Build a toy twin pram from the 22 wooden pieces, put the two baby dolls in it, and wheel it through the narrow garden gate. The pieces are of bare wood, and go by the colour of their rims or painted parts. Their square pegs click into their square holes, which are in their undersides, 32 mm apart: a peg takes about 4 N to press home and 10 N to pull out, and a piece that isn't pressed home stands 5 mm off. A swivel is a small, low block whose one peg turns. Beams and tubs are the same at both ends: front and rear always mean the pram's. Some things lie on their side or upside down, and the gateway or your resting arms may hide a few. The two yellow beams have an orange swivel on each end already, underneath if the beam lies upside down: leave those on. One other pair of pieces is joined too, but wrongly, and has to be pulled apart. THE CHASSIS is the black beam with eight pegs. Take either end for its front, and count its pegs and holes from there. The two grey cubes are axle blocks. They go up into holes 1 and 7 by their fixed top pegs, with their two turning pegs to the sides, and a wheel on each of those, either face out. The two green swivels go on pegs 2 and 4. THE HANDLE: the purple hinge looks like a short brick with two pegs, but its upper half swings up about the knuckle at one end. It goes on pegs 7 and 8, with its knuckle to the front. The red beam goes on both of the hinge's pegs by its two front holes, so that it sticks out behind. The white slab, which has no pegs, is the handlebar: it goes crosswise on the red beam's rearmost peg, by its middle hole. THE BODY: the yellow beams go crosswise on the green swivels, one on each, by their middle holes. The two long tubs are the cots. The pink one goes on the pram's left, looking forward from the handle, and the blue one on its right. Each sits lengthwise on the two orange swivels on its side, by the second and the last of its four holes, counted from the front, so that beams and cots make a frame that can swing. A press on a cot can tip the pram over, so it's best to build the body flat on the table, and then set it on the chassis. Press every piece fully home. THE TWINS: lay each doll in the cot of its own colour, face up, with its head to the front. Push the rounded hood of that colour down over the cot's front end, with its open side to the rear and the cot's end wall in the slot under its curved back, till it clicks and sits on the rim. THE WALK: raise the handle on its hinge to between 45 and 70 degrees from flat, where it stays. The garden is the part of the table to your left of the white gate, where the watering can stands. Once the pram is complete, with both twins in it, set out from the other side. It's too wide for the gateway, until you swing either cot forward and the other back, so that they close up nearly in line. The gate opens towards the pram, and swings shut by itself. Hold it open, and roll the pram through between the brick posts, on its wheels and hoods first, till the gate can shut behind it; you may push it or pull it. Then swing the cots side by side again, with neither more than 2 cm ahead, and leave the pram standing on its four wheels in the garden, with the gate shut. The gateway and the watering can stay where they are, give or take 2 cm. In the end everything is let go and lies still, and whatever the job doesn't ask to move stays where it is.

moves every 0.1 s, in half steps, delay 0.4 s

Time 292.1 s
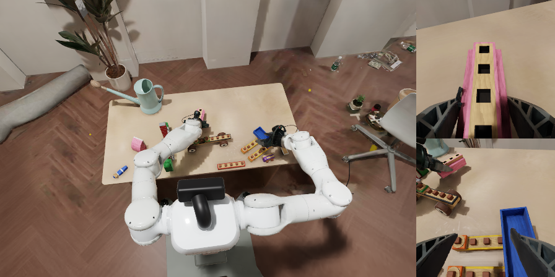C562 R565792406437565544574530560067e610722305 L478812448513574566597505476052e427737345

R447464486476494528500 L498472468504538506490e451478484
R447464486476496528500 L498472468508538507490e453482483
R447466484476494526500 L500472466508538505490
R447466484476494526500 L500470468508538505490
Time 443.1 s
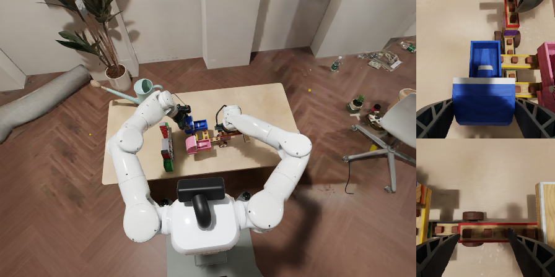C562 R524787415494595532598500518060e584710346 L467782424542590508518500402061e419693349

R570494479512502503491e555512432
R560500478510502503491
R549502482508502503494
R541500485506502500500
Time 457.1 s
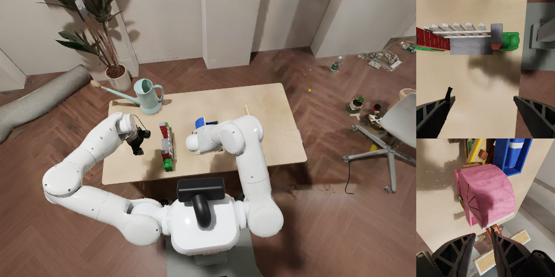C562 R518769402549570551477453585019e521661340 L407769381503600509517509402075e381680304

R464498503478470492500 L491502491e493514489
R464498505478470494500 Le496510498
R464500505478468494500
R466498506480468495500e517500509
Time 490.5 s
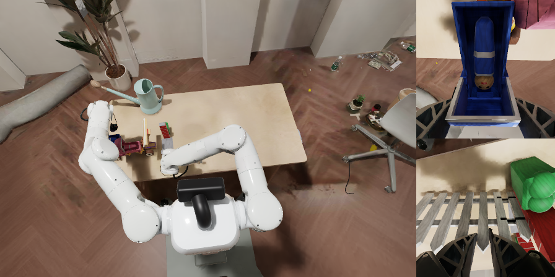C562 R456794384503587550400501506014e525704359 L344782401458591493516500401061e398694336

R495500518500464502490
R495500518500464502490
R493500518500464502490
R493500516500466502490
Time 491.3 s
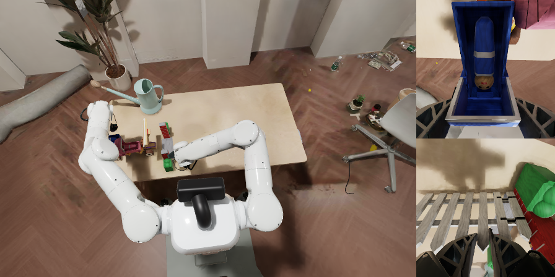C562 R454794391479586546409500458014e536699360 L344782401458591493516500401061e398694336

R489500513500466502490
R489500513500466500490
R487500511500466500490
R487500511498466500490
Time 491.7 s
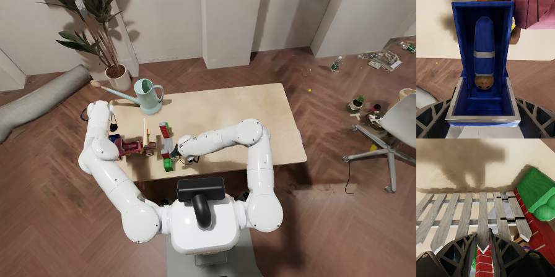C562 R452794394468586539423500436014e539697360 L344782401458591493516500401061e398694336

R485500511498464500490e500506502
R485500509500464500490e496508502
R485500509500466500490
R483500509500466500490
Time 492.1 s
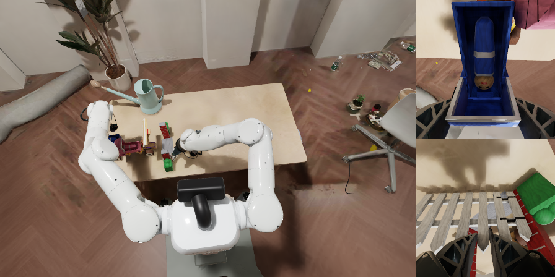C562 R449794397459586529442500419014e540696360 L344782401458591493516500401061e398694336

R481500507500466498490
R481500507500466498490
R482500505500466500490
R482500505500468500490
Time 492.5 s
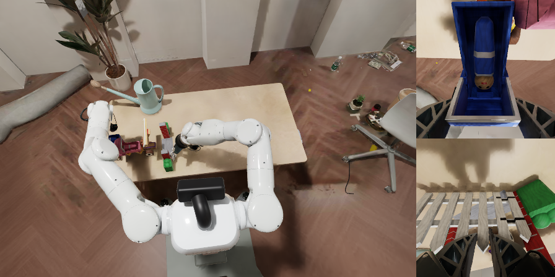C562 R446794398453586517465500406014e538697360 L344782401458591493516500401061e398694336

R488500503500480500490
R488500501500482500490
R486500501500476500490
R490500501500484500490
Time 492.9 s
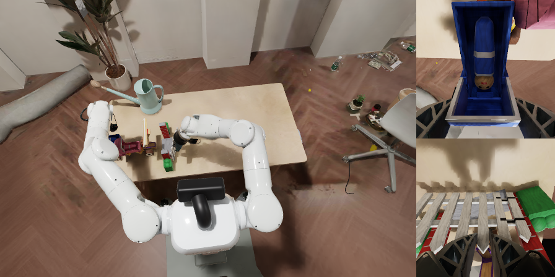C562 R443794399450587507486500401014e533698360 L344782401458591493516500401061e398694336

R492500501500486500490
R490500499500484500490
R490500499500484500490
R490500499500486500490
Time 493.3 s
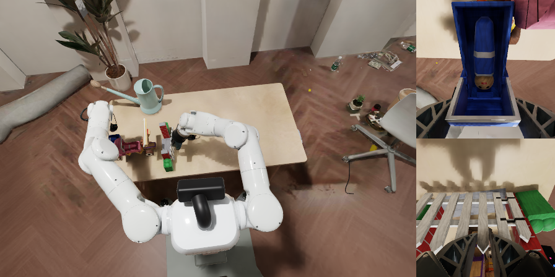C562 R441794399450587499503500400014e527700359 L344782401458591493516500401061e398694336

R494500500500492500490
hold
hold
hold
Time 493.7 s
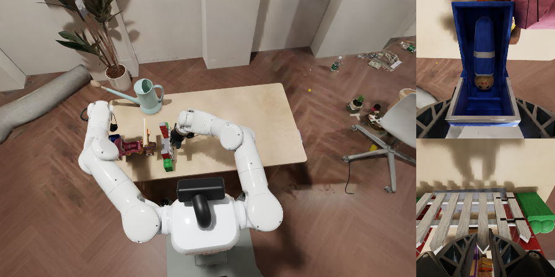C562 R439794399450587493514500401014e524702358 L344782401458591493516500401061e398694336

R498500500500500500514
R498500500500500500507
R500500500500500500505
hold
hold
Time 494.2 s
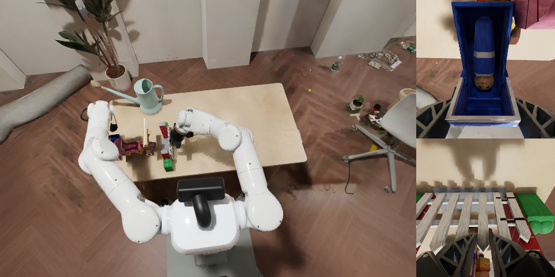C562 R439794399451587493515500401014e523702358 L344782401458591493516500401061e398694336

hold
hold
hold
hold
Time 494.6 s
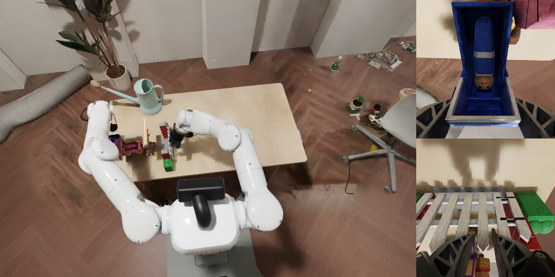C562 R439795399451587493515500401021e523701358 L344782401458591493516500401061e398694336

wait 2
R500464500
R500430500
R498422504500512500500
R498436504500522500500
R498456498500530500500
R498466500498534500500
R496474494496536500531
R492476495498536502531
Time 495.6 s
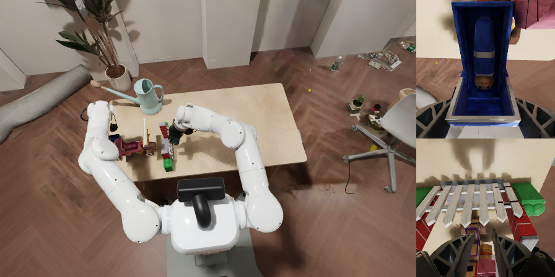C562 R439782400451587496506499400021e526694358 L344782401458591493516500401061e398694336

R489478491498534502519
R486478493498536504500
R483480491500536506500e520508505
R483482489498534506500e516512505
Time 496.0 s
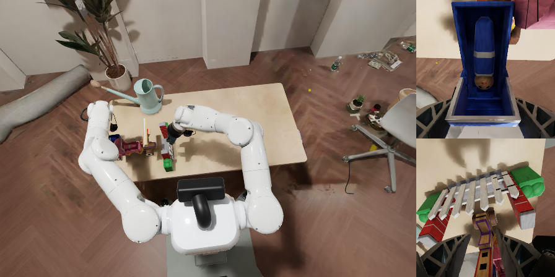C562 R438777400451587507483498402040e531689358 L344782401458591493516500401061e398694336

R481486487495534510500
R481486491497534510500
R481486489497534510500
R479486488499534510500
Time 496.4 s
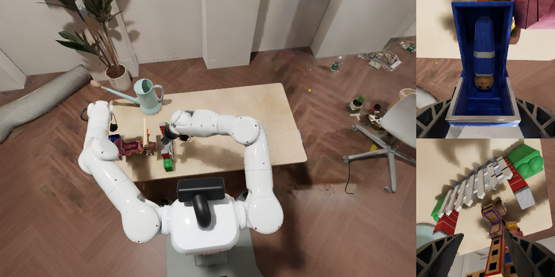C562 R435772400452585522454497411051e534688358 L344782401458591493516500401061e398694336

R477488484499532512500
R477490484497532514500
R477490486497532516500
R477490486499532516500
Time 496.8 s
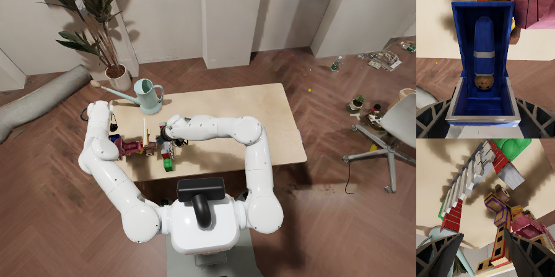C562 R432769400454582534432492427051e534690358 L344782401458591493516500401061e398694336

R477490484499530516500
R475490484499530516500e484530503
R475490486499530518500e482532503
R473492482496530522500
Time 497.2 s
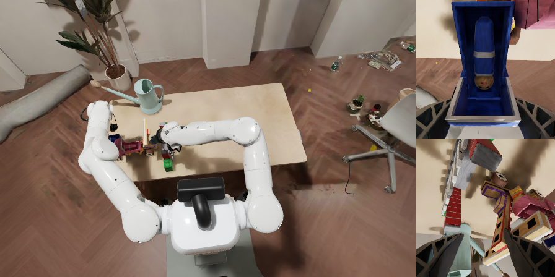C562 R428766399455577545417483446051e532692359 L344782401458591493516500401061e398694336

R477492484498528522500
R477490484498528522500
R475494488501526520500
R469496492501522520500
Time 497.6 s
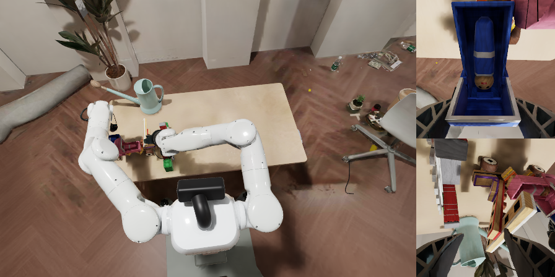C562 R425763398456571555411473464051e529696359 L344782401458591493516500401061e398694336

R476506502499512512500
R483512509
R489512513
R489512509
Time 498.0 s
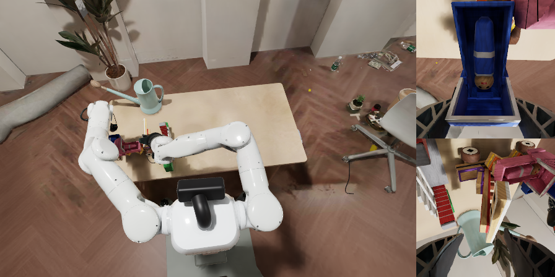C562 R420761397458564565411457484051e524700358 L344782401458591493516500401061e398694336

R491512507
R491512509
R491512509
R494508506
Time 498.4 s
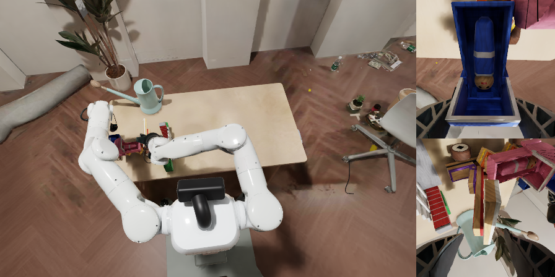C562 R417762398458563565412455486051e521703358 L344782401458591493516500401061e398694336

R496504502
hold
hold
hold
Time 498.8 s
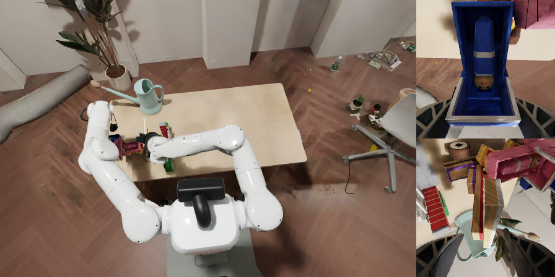C562 R416765400458563565412455486051e520704357 L344782401458591493516500401061e398694336

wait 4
R495510508
R491516513
R491518515
R491514511
R493512510500502502500
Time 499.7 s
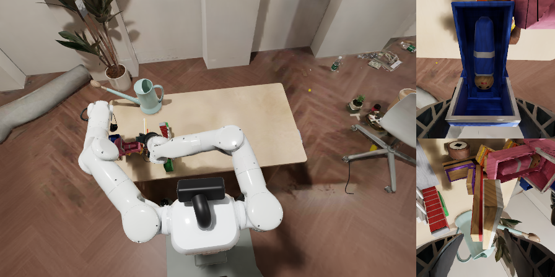C562 R415765401457563565412455486051e519705357 L344782401458591493516500401061e398694336

R495510508
R495510508
R493508510
R493508508
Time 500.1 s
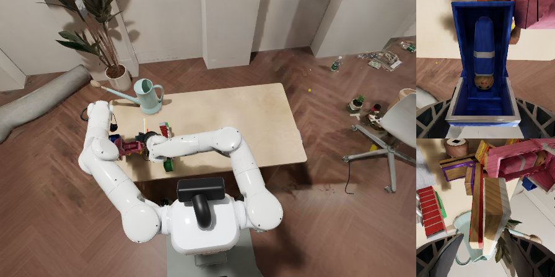C562 R414768403458563565412455486051e517707356 L344782401458591493516500401061e398694336

R498506504500500500460
R500502502500500500460e502512500
R500500500500500500461e502510500
R502500500498502500469
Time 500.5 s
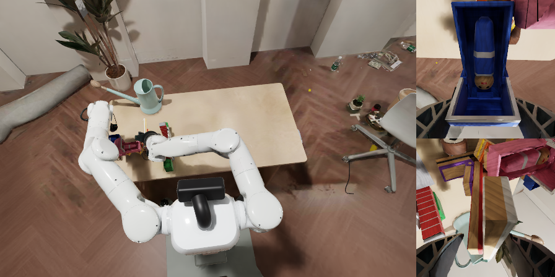C562 R413769405458563565412455486051e516708356 L344782401458591493516500401061e398694336

R502500500500500500469
R502500500500500500469
hold
hold
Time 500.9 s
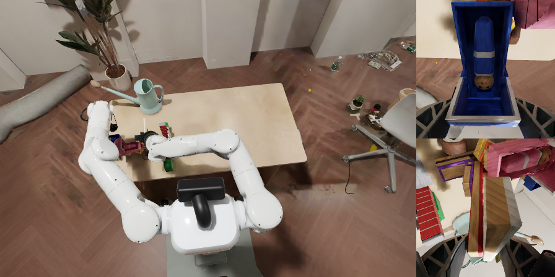C562 R412770405458563565412455486032e516710356 L344782401458591493516500401061e398694337

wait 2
L505498510
L509498519
L518498529
L525498538
L533498539
L536498535
L532500526
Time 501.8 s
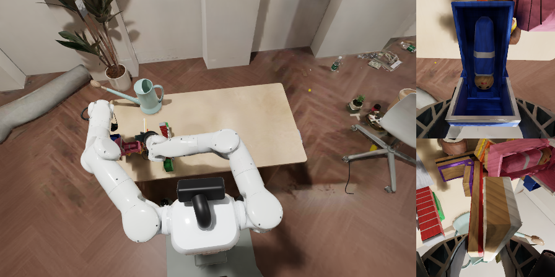C562 R412770405458563565412455486032e516710356 L345782403458590492516499401061e400696339

L529500520
L525498514
L525500514
Re502512500 L523500512
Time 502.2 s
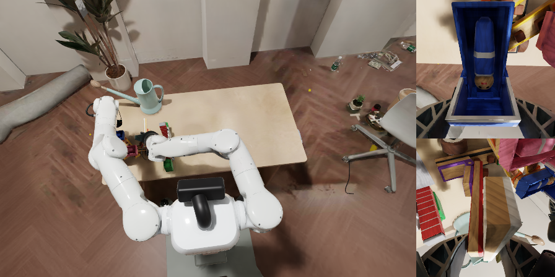C562 R413770405458563565412455486032e516710356 L350782408458590493516499401061e404699342

Re502514500 L523500510
L522500508
L524500508
L520500507
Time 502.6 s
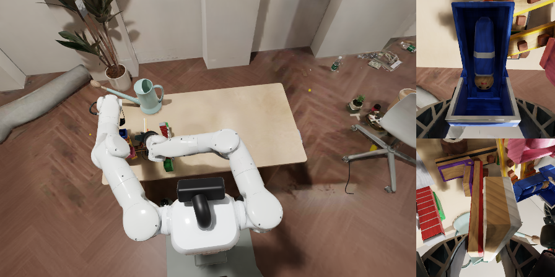C562 R413770405458563565412455486032e516710356 L353782410458590493516500401061e405699343

L514500505
L510500503
L508500503
L508500503
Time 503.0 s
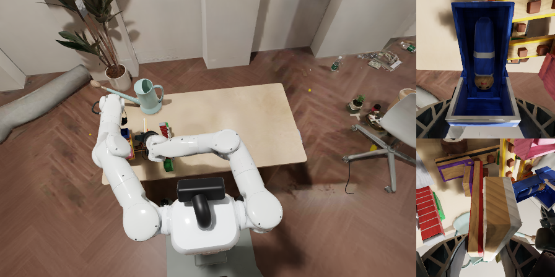C562 R413770405458563565412455486032e516711356 L355782411457590493516500401061e406699343

L506500502
L506500502
L506500502
L506500502
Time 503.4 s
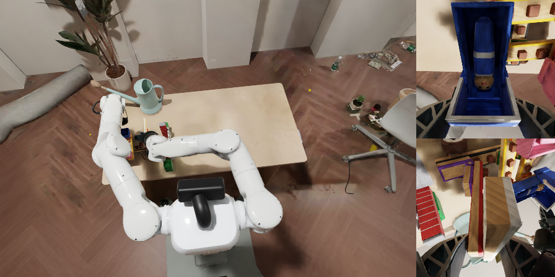C562 R413770405458563565412455486032e516711356 L356782411458590493516500401061e406698343

L506500502
L504500502
L504500502
R500500500500500500516 L504498502500500500514
R500500500500500500516 L504498502500500500511
R500500502500500500514 L504500502500500500509
L500496506
L498496506
L498496504
hold
